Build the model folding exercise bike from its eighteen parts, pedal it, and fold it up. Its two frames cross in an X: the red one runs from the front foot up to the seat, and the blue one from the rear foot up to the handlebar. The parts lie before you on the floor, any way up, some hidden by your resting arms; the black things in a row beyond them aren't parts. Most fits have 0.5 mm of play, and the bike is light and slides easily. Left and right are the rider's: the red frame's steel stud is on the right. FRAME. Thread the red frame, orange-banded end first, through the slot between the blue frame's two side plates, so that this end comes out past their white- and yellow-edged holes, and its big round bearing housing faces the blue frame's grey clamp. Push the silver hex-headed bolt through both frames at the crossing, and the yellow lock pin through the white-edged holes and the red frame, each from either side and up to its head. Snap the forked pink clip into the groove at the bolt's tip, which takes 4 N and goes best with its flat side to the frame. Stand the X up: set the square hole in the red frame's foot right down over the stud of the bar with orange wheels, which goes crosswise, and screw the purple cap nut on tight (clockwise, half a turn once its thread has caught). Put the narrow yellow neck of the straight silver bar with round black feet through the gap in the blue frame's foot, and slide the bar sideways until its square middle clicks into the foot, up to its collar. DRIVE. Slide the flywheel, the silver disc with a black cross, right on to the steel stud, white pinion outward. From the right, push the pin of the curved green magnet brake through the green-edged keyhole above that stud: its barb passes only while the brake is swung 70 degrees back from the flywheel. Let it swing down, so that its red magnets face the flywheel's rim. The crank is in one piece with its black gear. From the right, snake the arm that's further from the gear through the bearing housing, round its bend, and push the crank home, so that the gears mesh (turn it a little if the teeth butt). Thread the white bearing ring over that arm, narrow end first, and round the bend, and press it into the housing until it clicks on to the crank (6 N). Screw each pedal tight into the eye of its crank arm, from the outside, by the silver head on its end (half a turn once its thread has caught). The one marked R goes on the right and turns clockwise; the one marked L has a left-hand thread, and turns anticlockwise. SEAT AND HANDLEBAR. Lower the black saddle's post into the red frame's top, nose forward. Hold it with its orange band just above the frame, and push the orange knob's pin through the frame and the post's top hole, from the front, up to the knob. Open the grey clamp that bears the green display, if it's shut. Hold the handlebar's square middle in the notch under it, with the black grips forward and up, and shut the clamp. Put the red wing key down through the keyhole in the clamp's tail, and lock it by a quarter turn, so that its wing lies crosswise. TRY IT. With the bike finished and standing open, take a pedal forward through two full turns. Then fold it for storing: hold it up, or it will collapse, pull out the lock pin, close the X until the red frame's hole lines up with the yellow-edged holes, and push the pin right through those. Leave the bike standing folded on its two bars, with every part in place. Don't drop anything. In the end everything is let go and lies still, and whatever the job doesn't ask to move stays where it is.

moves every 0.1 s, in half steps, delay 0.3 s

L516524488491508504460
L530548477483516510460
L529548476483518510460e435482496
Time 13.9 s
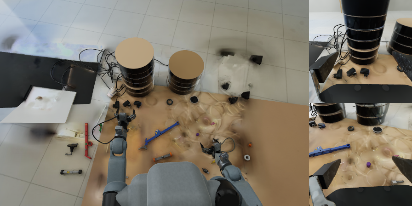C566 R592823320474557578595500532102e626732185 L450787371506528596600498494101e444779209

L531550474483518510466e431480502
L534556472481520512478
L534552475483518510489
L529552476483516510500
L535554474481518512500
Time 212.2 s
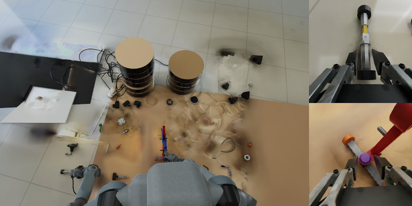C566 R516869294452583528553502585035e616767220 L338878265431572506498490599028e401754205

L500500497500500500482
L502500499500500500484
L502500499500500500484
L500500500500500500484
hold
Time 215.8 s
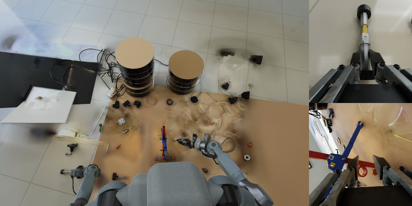C566 R542845322428563528550576458031e629757225 L338878265431572505498490600016e402754204

R459506526478528517500e484518519
R458510521476526515500
R448510521478526517500
R450512523479526516500
R468506514487516510500
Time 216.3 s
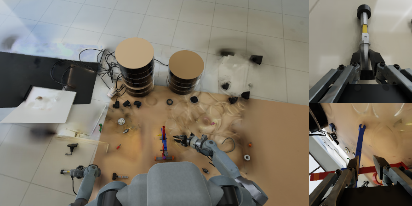C566 R535846328427559533525569432031e626761229 L338878265431572505498490600016e402754204

R476510511494506505500
R478514514
R474514512497504502500
R480514510
R482512506
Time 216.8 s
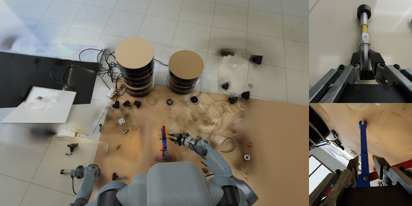C566 R525849332427557537508561421031e618768230 L338878265431572505498490600016e402754204

R486508505498502501500
R488508507
R488508507
R488506507498502501500
R488506504
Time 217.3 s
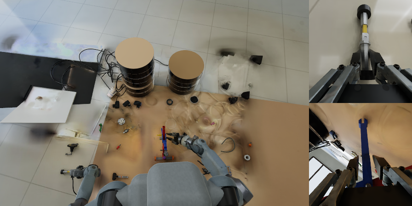C566 R521852335427557538506560420031e613771232 L338878265431572505498490600016e402754204

R493504500
hold
hold
hold
R491506504
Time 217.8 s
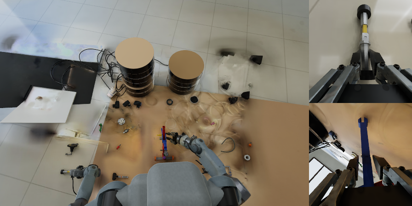C566 R519853336427557538505559420031e611772233 L338878265431572505498490600016e402754204

R483512508501500502500
R482512509
R488512507
R488508507501502502500
R491506504
R490508503
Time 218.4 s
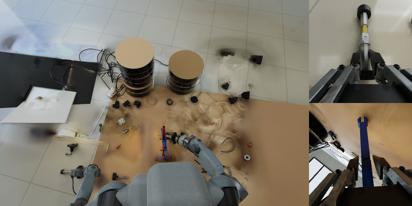C566 R517855337427557538504560420031e609774234 L338878265431572505498490600016e402754204

R489508506
R489504506
R495502504
hold
hold
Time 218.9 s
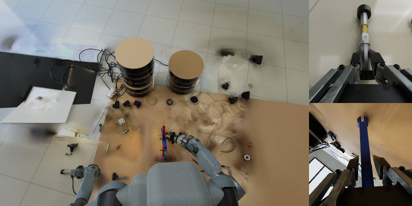C566 R514857338427556539503560420031e606775235 L338878265431572505498490600016e402754204

R497498500500500500470
R497498500500500500470
R497498500500500500481
R497498500500500500483
R497498500500500500483
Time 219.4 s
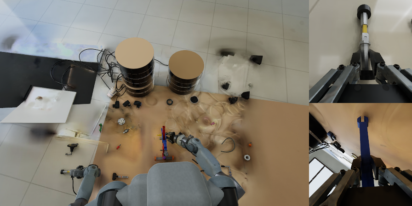C566 R514858338427556539503560420019e606775235 L338878265431572505498490600016e402754204

R497500500500500500483
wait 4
R490492487504500502490
R482484476510498503490
R479484468511498502490
R481486472508498501490
